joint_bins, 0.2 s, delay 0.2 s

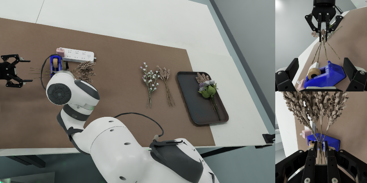R joints 119 41 -71 -119 0 165 148, 473 116 130, 72 8 -69, -68 -7 -73, 20. L joints 10 15 3 -138 -83 84 -161, 467 267 128, 13 -99 0, -69 -9 -72, 88. Camera -36 -5 851, 49 -27 -82, -8 -96 27

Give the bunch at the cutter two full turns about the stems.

119 117 136 135 133 114 116 1 131 128 127 129 131 127 210 255
